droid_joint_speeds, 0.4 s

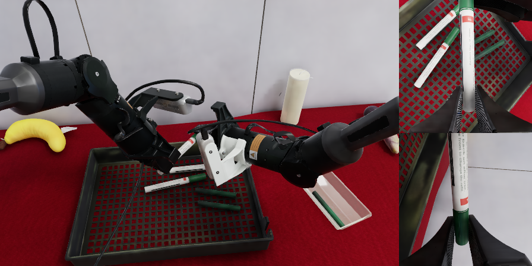R joints 23 122 -56 -26 -45 -83, 442 -20 136, 67 68 -29, 17 24 96, 14. L joints -25 114 -83 -23 52 27, 364 57 139, 7 -40 -91, -66 -71 26, 13. Camera -16 6 570, 73 -4 -69, -8 -100 -3

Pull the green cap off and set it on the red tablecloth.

[0.01, -0.01, 0.01, 0.01, 0.01, -0.02, 1.00, 0.00, 0.00, 0.00, 0.00, 0.01, 0.02, 0.56]
